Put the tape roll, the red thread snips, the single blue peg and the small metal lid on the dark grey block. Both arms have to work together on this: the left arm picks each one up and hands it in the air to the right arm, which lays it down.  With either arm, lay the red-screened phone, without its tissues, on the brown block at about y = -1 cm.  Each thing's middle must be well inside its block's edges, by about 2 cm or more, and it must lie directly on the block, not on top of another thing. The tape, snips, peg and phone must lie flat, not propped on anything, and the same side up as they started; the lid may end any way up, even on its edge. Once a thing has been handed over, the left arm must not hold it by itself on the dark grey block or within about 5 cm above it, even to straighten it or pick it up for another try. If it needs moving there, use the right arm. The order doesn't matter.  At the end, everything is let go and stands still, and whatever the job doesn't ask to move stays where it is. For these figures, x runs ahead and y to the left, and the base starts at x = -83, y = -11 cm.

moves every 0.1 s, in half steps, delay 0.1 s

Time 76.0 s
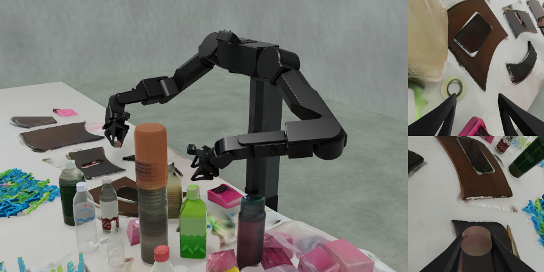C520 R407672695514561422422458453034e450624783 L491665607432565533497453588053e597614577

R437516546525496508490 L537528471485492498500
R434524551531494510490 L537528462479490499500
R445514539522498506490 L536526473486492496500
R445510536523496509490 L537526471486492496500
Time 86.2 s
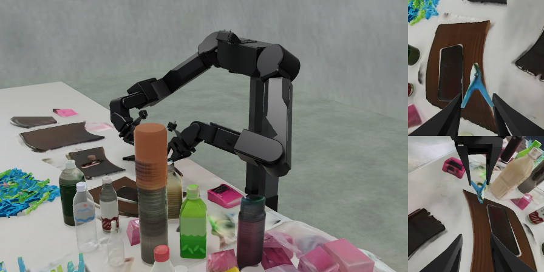C520 R442662665561546436447464423035e439622761 L466667644432573507548536580038e556636587

R531502484494498494500 L490492513498508499490
R529502483494498494500 L487488513499506502490
R527498484494498494500 L493490512500504500490
R521494485494498494500 L494494513500506500490
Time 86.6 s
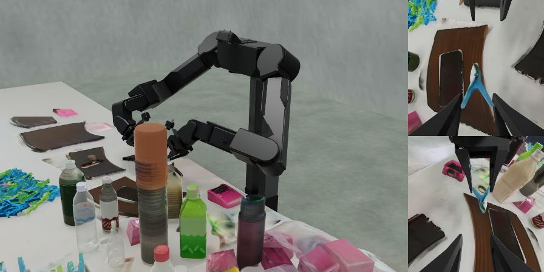C520 R446663663563544436447464423035e440624760 L463667646433573508551538577038e552636587

R518494485493498496500e501504494 L493492512
R518498485493500496500e502504497 L493492512500504500490
R517502492 L495494511
R514502497 L499494506
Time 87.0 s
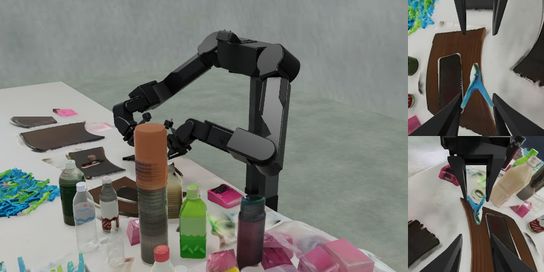C520 R447662660563541434446462425035e440625759 L461666648433574510553538576038e550636588

R511500497 L503496502
R513500498 L504496500
R513500498 L504496500
R513500498 L504496500
R513500498 L504496500
R513500498 L504496500
R511500497 L503496499
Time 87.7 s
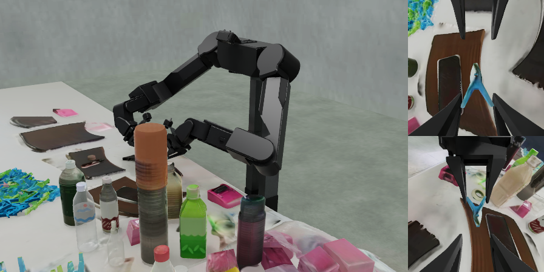C520 R448663660563540434445463425035e440625759 L461666648433574510553538575038e549636588

R507498497
R504498498
hold
hold
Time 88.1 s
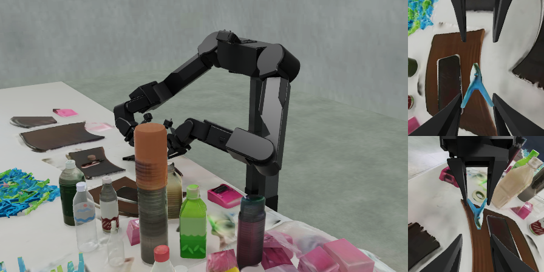C520 R449663660564540434446463425035e441626758 L461666648433574510553538576038e549636588

R514504485500496500500
R521508473
R523510470502494501500
R514510481
R506512487
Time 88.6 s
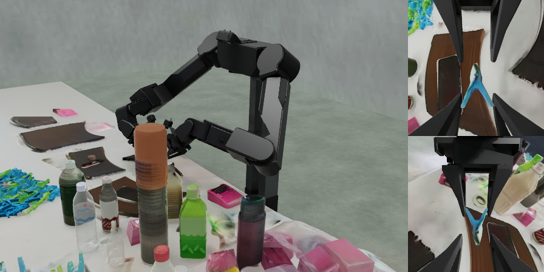C520 R454663655566539436448462423035e441627754 L461666648434574510554538576038e549636588

R505512489502500504500
R505510489
R504512493
R504512493
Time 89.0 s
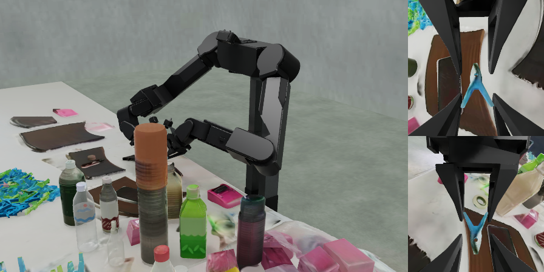C520 R456664653566541437450462423035e441628752 L461666648433574510554538575038e549636588

R506514494
R503512495
R501510498
R497508501
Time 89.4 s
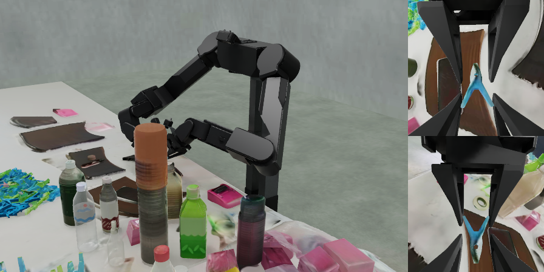C520 R457665651566541437450462422035e442629751 L461666648433574510554538575038e549636588

R497508501
R497508501
R496506500
R494506501
R494506501
R494506501
R494506501
R494506501
R494506501
R497506501
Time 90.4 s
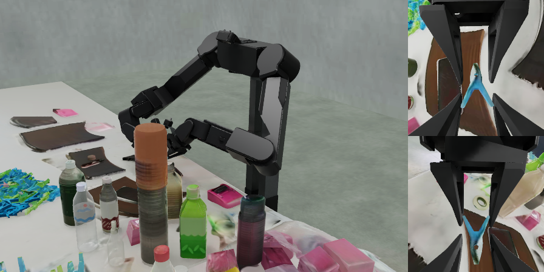C520 R457666651566541437450462423035e442630751 L461666648433574510554538575038e549636588

R497504501
hold
hold
R498504499
R498506499
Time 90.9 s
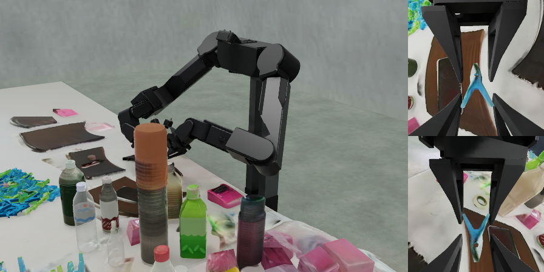C520 R457666651566541437449462423035e442630751 L461666648433574510554538575038e549636588

R498506499500500500492
R500502500500500500492
R500500500500500500485
R500498500500500500485
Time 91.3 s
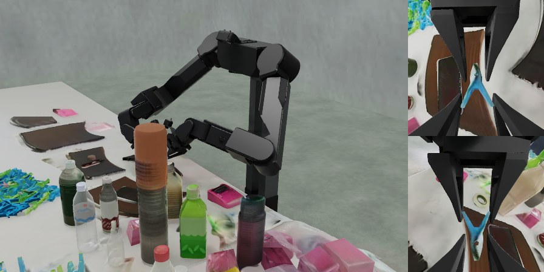C520 R456667651565541437449462423023e442630750 L461666648433574510554538575038e549636588

R500500500500500500488
R500498500500500500490
R500500500500500500494
R500498500500500500494
